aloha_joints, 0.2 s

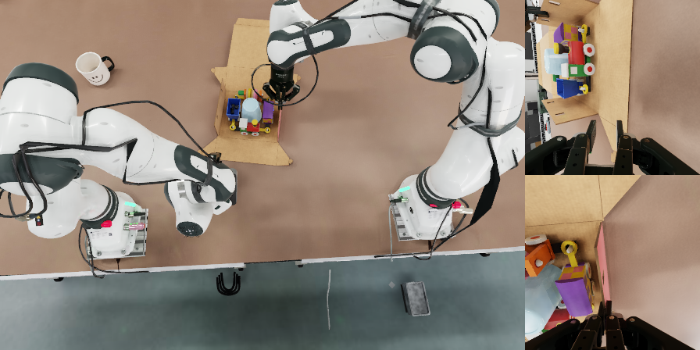R joints 28 32 20 -106 11 120 53, 340 -68 86, -41 3 -91, -21 -98 6, 4. L joints -87 13 -4 -155 90 128 -76, 161 164 56, 78 -14 -61, -60 11 -80, 29. Camera -255 16 1139, 31 0 -95, -6 -100 -1
[-1.516, 0.219, -0.078, -2.712, 1.576, 2.229, -1.319, 0.33, 0.485, 0.553, 0.343, -1.857, 0.188, 2.101, 0.920, 0.04]

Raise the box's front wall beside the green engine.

[-1.517, 0.228, -0.083, -2.709, 1.576, 2.224, -1.325, 0.32, 0.466, 0.563, 0.349, -1.825, 0.194, 2.057, 0.890, 0.00]
